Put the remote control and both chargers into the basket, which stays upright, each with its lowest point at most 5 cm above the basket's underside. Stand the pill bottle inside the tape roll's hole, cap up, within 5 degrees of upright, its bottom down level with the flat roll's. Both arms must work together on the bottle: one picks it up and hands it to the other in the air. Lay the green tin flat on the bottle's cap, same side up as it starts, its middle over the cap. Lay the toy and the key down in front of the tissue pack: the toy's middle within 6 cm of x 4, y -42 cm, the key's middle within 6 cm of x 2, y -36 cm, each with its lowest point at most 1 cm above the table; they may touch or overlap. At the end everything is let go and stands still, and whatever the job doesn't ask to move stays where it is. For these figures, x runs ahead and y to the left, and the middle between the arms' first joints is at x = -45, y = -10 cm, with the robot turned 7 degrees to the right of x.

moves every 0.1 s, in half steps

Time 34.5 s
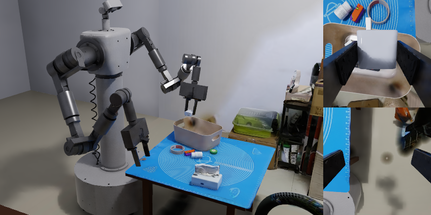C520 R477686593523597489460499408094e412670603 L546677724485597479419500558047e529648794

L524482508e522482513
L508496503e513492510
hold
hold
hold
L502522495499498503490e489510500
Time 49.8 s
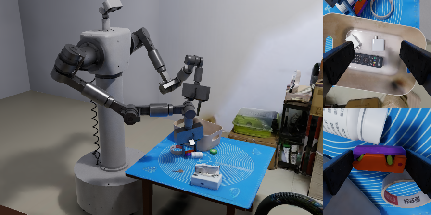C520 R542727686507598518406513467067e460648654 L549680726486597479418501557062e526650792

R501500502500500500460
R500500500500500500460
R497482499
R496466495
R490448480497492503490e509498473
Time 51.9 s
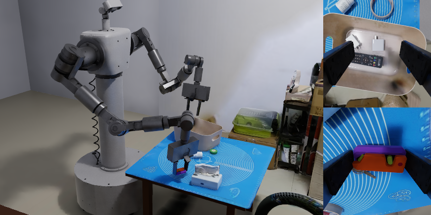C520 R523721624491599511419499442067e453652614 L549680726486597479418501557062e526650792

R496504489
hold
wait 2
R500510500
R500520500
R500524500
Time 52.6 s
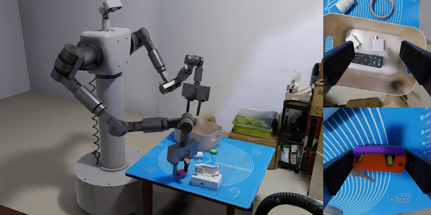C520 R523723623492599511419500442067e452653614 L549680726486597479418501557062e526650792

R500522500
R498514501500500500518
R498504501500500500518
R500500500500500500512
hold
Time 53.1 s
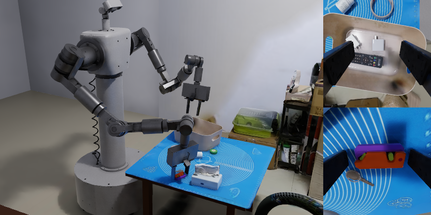C520 R523726623492599511419500442084e452653614 L549680726486597479418501557062e526650792

hold
hold
R501480504
R504458505
R516444524498490494486
R527436541496480489486
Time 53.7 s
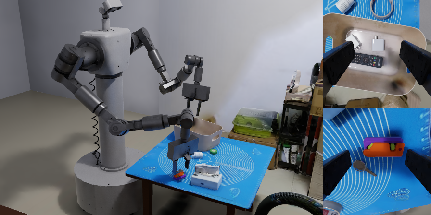C520 R524719625492599510420500440076e453652614 L549680726486597479418501557062e526650792

R526452544496480491487
R523468536495484493490
R512484521497492497495
R503494507
hold
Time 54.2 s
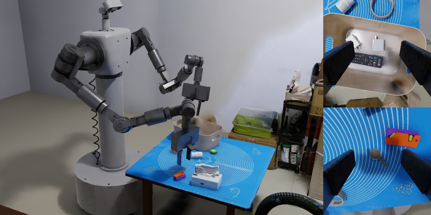C520 R528711634497600507428503431064e457651619 L549680726486597479418501557062e526650792

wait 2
R515506516498490494500e500502506
R552516557492462479500e506502528
R590522609484432465500e511502551
R609518659481414456500e516500569
R604508680480410454500e514498570
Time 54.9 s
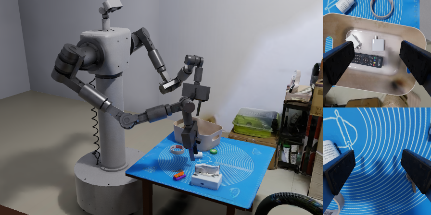C520 R548715658523597500475506403064e458651628 L549680726486597479418501557062e526650792

R580500666480420460500e512498560
R546494613488448475500e506498538
R516496547496480489500e502498516
R503500507
hold
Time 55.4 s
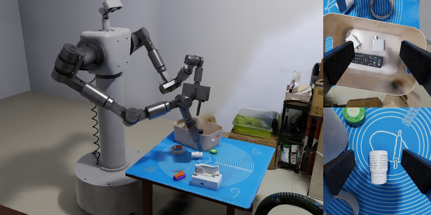C520 R556715678538593503507500400064e460651636 L549680726486597479418501557062e526650792

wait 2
R500510500
R498518501
R498524501
R499528498
R499526498
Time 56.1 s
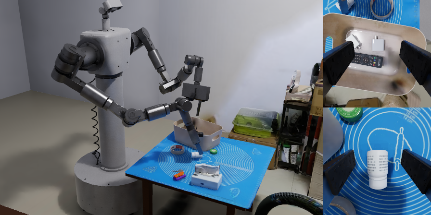C520 R556719677538592502506500400064e459652636 L549680726486597479418501557062e526650792

R498526501
R498526501
R498524501
R498520501
R498520501
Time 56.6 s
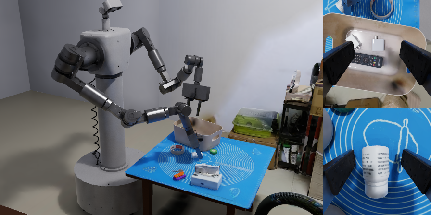C520 R556726677538593502506500400064e457653637 L549680726486597479418501557062e526650792

R499512498501500502460
R500502500501500502460
R500500500500500500460
R500500500500500500465
R500500500498500501465
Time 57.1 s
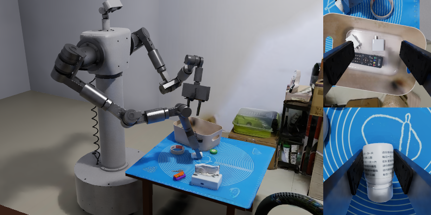C520 R555727677537593502506500400036e457653637 L549680726486597479418501557062e526650792

R500500500500500500465
R501478502
R500458500
R502452499
R501454497
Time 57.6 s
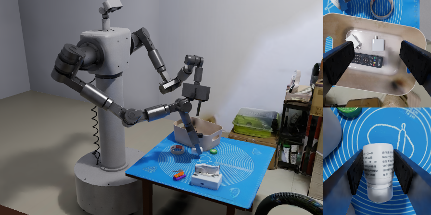C520 R555719678537593502506500400036e459652636 L549680726486597479418501557062e526650792

R499474498
R500494500
hold
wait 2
R499500498503506503490e500498500
R497504493516520509490e501498497
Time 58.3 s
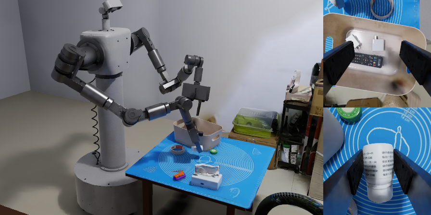C520 R555717677536593504502503400036e459651635 L549680726486597479418501557062e526650792

R493506488534540517490e501498491
R490504487549558526490e502496489
R489498489560570533490e503494486
R492486497568578538490e502494482
R496472501574580542490e501492480
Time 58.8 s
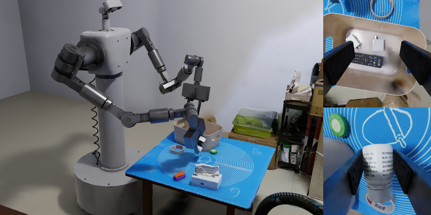C520 R554715675521591536440541431036e460650632 L549680726486597479418501557062e526650792

R502458506576578546490e503492480
R508448503574572546490e503492480
R513440501570560542490e501492480
R516440498561548534490e501494480
R516450496547536527490e501496485
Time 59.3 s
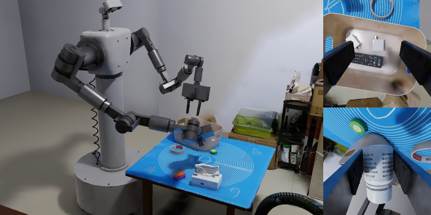C520 R556702676523563574405531503036e461648627 L549680726486597479418501557062e526650792

R509470496527520515490e499498492
R504488499509508507490e499500498
hold
hold
hold
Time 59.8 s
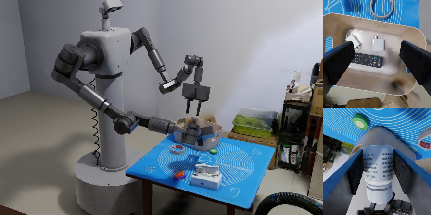C520 R557699675525558577404525512036e460647626 L549680726486597479418501557062e525650792

hold
L501502487499494498500e496500495
L507512452496484495500e489502483
L514520409490472491500e479504467
L516520376486462486500e470506456
L516514359483460483500e465504449
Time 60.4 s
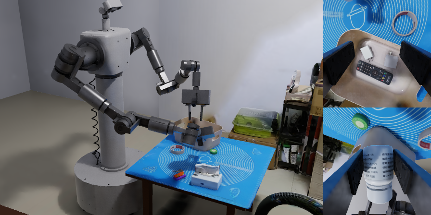C520 R557699675524558577404525512036e460647626 L553683705500595469407511535062e521651785

L513506356478464481500e463504450
L508494366476470482500e466504455
L502488394480478486500e471500464
L500488434486488492500e482500477
L499496475495496498500e492500490
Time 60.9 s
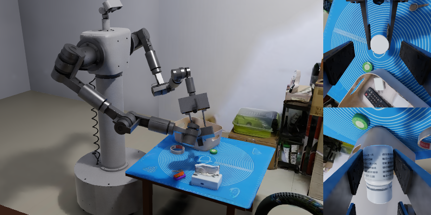C520 R557699675524558577404525512036e460647626 L554682678519588456404526512062e514651776

L500500494
L500500500
hold
hold
L502516493e494504500
L504546483e487510501
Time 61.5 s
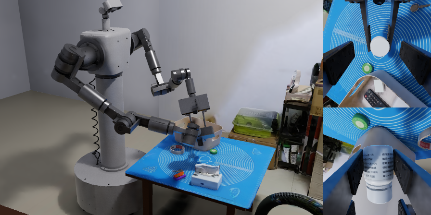C520 R557699675524558577404525512036e460647626 L554683678519588456404526511062e514651775

L504554481e488510502
L501530491e494506502
L501506497
hold
hold
hold
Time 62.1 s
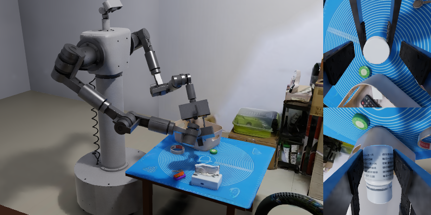C520 R557699675524558577404525512036e460647626 L555691675519588456404526511062e512652776

L500500500499500498460
L500500500499500498460
L500498500500500500460
L500500500500500500469
L500500500500500500470
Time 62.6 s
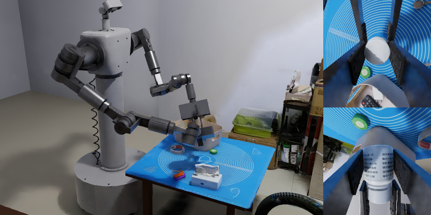C520 R557699675525559577404525512036e460647626 L555690675519588456404527511030e512652776

L500500500500500500470
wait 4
R500500500500500500526
R500500500500500500526
R500500500500500500519
hold
hold
hold
R492486479
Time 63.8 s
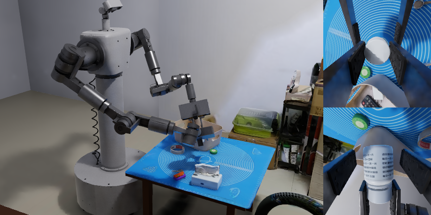C520 R557699675524559577404525511061e460648626 L555690675519588456404527511030e512652776

R487472460
R475456437497496497500
R465444426494494496500
R455440423485490495508
R446442429478484493508
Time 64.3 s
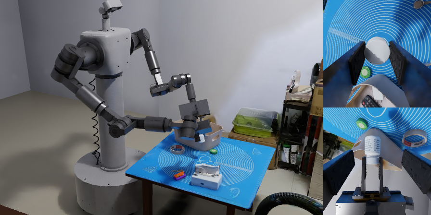C520 R548685659521563575404529503067e457649617 L555690675519588456404527511030e512652776

R455454445483486494506
R466466457488490496500
R482484477493494498500
R497496493
hold
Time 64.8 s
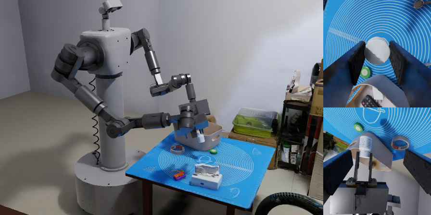C520 R542679651518568571405531495071e456648612 L555690675519588456404527511030e512653776

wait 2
L460528524510502509490e498506507
L377582580532508526490e497518525
L320612634551516536490e495528536
L354586626545514528490e495522532
L437536559520506512490e497510514
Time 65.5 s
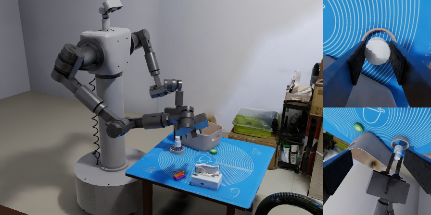C520 R542679651518568571405531495071e456648612 L525708697497598483403501523030e511657781

L489508511
hold
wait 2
L502508499
L506518498501502502490
L504526499
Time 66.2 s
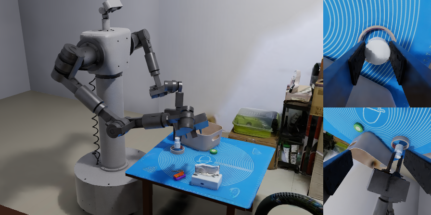C520 R542679651518568571405531495071e456648612 L525711697496598483403500524030e511657782

L502528499
L500524500
L500522500
L500522500
L501512502500500500526
